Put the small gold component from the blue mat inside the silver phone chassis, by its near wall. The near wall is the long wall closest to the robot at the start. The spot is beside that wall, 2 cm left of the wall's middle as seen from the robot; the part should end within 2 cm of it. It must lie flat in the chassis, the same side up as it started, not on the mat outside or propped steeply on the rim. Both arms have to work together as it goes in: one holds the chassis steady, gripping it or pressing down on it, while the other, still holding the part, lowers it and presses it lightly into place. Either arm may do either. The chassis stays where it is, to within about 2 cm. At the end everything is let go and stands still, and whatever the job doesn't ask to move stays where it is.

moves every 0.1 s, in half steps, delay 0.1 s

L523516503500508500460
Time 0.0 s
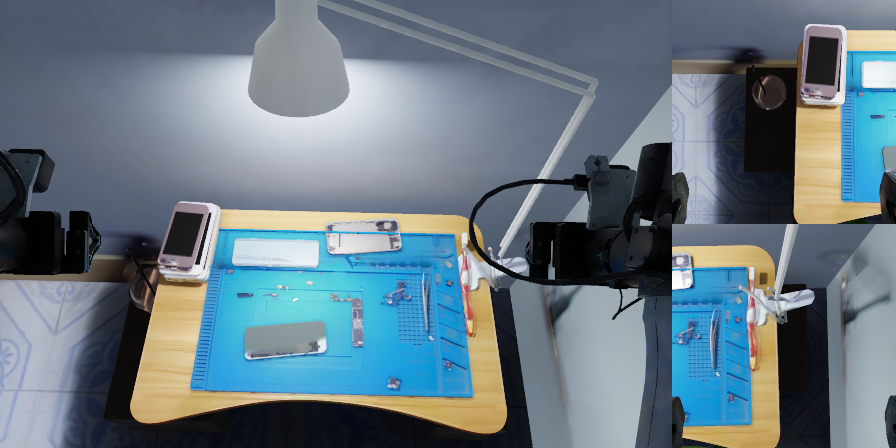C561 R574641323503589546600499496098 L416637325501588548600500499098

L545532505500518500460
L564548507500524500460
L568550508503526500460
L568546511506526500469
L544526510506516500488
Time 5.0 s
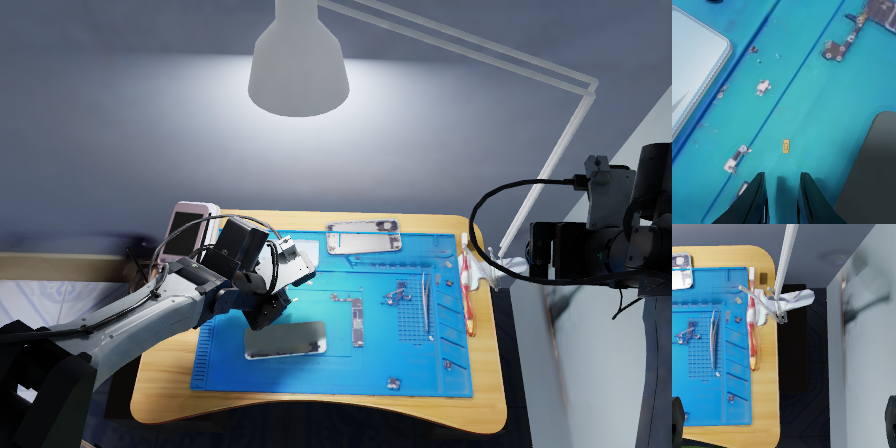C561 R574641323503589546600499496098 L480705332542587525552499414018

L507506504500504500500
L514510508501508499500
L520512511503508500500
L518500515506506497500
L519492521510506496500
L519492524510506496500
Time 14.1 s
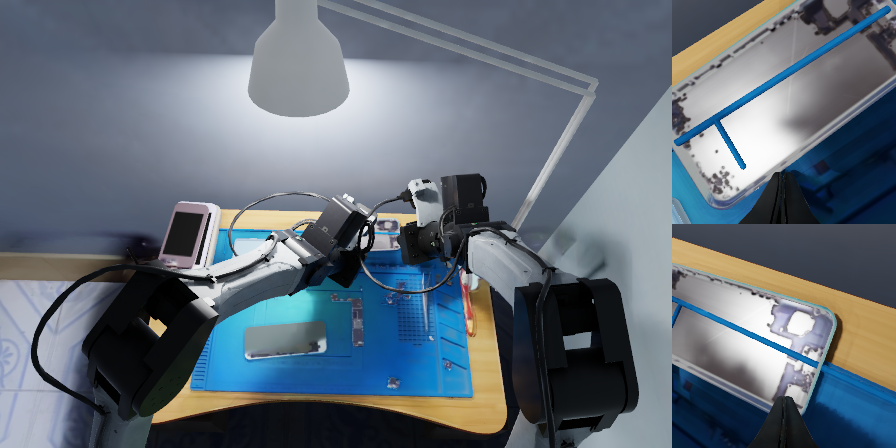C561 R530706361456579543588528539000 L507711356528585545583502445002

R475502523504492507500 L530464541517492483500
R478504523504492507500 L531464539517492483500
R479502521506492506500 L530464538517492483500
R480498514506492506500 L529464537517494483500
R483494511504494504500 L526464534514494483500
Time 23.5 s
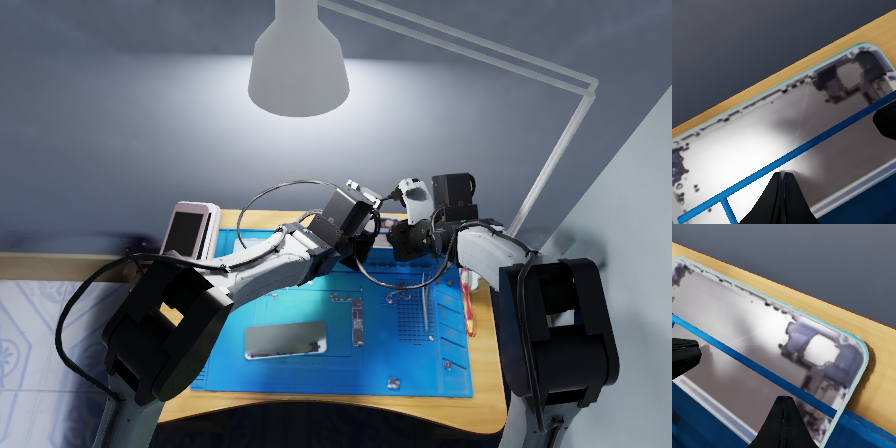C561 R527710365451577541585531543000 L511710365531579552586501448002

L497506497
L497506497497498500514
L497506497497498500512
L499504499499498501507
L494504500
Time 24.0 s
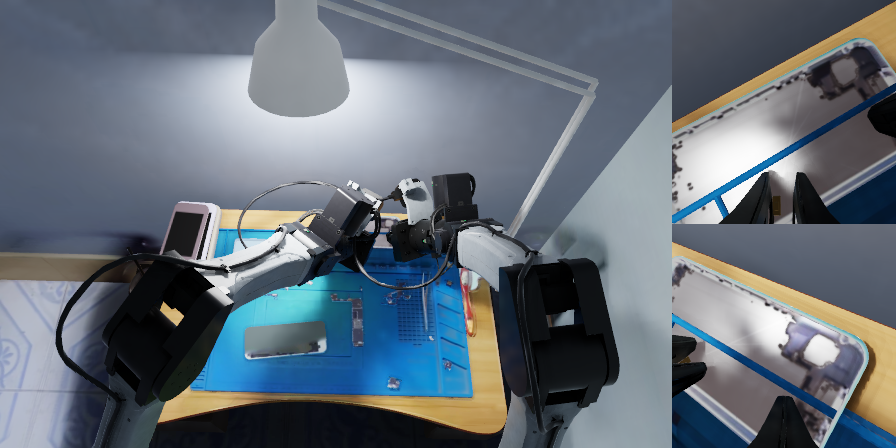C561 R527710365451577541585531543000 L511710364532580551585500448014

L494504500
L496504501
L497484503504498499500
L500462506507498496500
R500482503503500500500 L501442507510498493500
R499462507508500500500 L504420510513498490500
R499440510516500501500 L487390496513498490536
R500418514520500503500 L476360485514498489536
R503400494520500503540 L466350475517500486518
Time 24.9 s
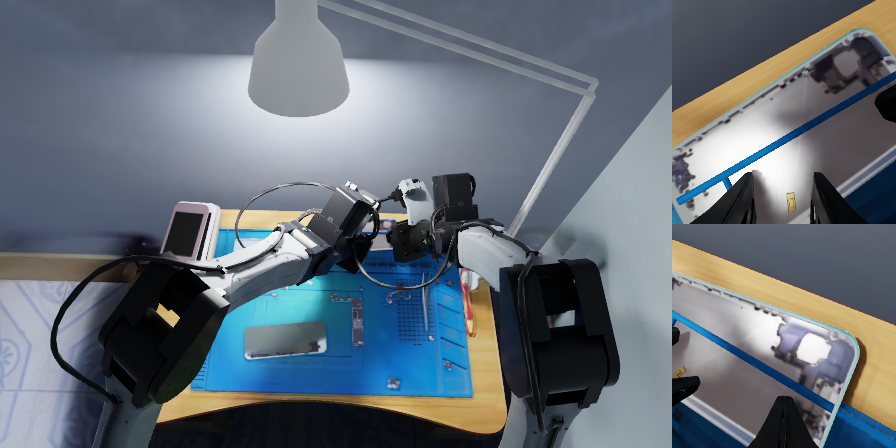C561 R527710364451577540585531543000 L508710362529583549585501448040

R506384483523500503540 L469348480521500481500
R504374479524500504535 L474360489524500479500
R500390494524498504511 L492384503524500479500
R500408497523498503506 L509402517525502480500
R503424494521498504500 L520412525525502480500
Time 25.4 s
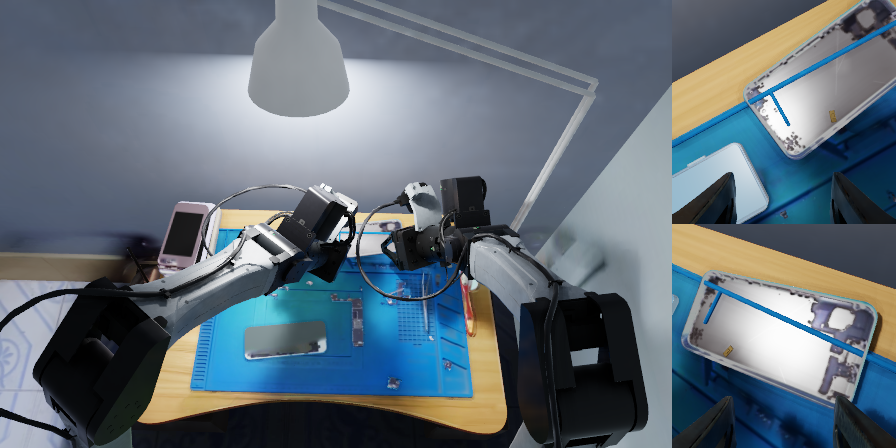C561 R528701356452578541585530543049 L498699353526584547586501450049

R506426489521498504500 L523414528525502480500
R506420497524498504500 L524412530525502480500
R504416507525498505500 L526412531525502480500
R500420511525498505500 L524414530525502480500
R499424510523498505500 L523426528522502480500
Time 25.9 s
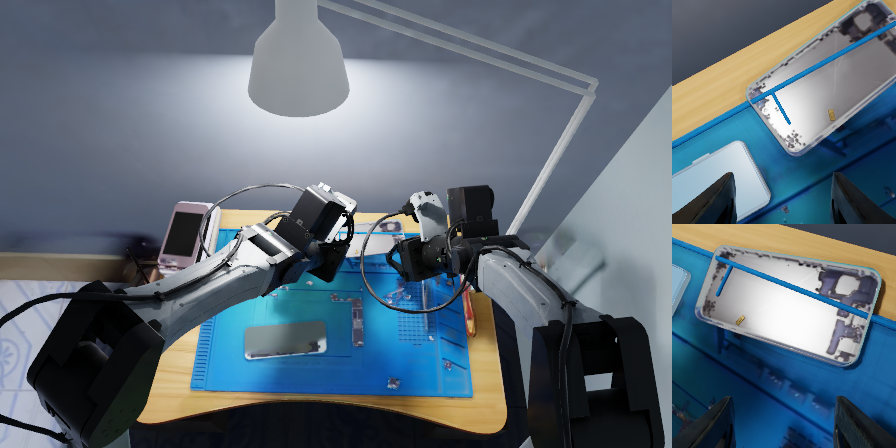C561 R530699350452579540585530542049 L498696353528583549586501449049

R499426510523498505500 L520448522517502486500
R500426508523498505500 L514474517511500491500
R500428511525498505500 L509492508
R497430517525498505500 L506498506
R495432523525498505500 L503502503
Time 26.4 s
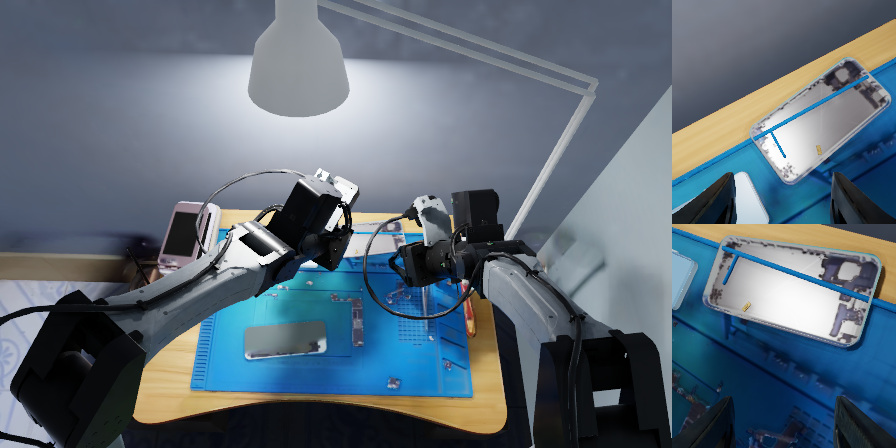C561 R530698347453579539586530542049 L501688357534576556586499449049

R496432527525498505500 L501504501
R496432527525498505500 L501504499
R496432527525498505500 L501504499
R495438525523498505500 L501504499
R495454523517498506500 L501504499
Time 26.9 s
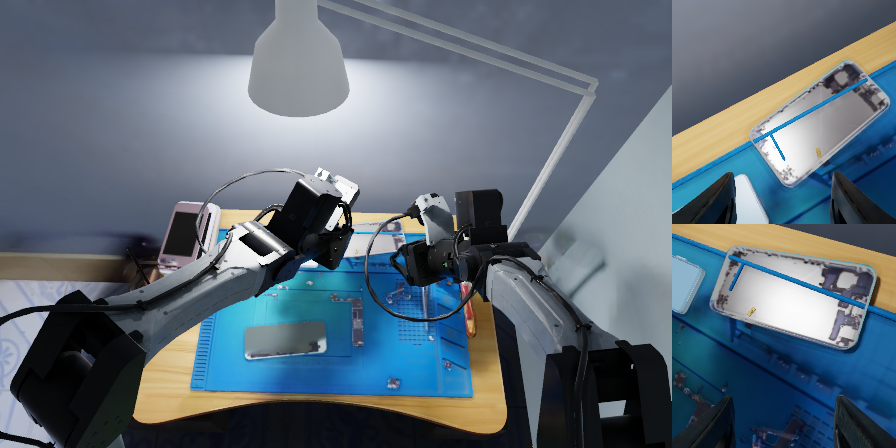C561 R531694348452577543585529543049 L501688357534575556586499449049

R493472518511498506500 L501504499
R494482514507498504500 L500504500
R496488510 L500504500
R499492507 L500504500
L501504499
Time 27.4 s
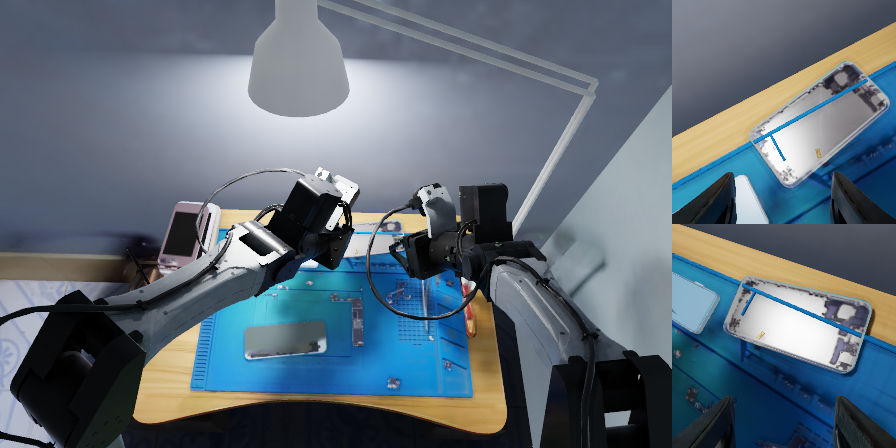C561 R530689350450573547584528546049 L501687357534575556586499449049

L499506499
R501504499 L499508499
R501504499 L499508499
R501504499 L499508499
R500504497 L499506499
R500504497 L499504499
R500504497
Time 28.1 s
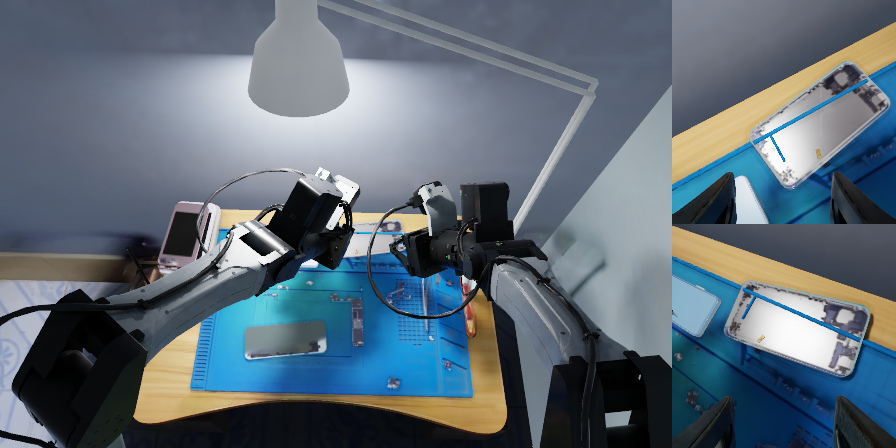C561 R530689350450572547584528546049 L501688357534575556586499449049

R500504497
R500504497
R500504497
R500504497
hold
R500504497
R500504497
hold
R500504497
R500504497
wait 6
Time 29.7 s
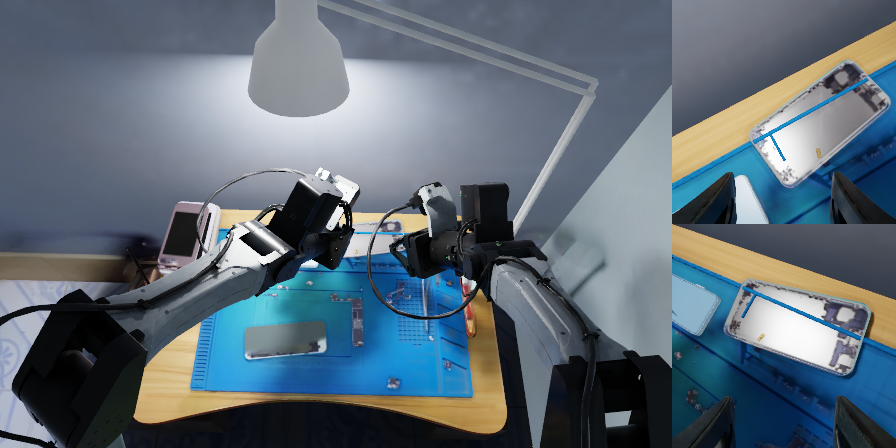C561 R530689350450573547584528546049 L501688357534575556586499449049

done
